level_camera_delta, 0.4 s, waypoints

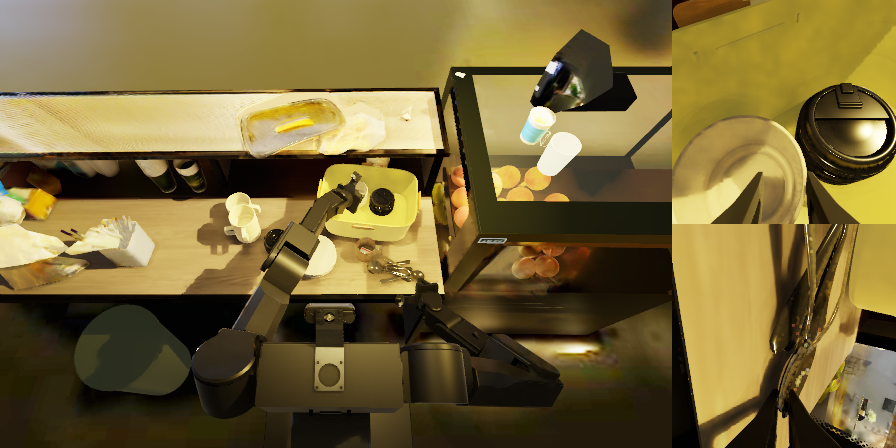R 267 1267 496, -6 53 84, -3 -85 53, 7. L 65 1188 803, 55 58 59, 74 -2 -67, 26. Camera 1280, -2 87 50, 100 2 0

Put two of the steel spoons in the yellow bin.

R497473496498500500493 L500500500500500500501
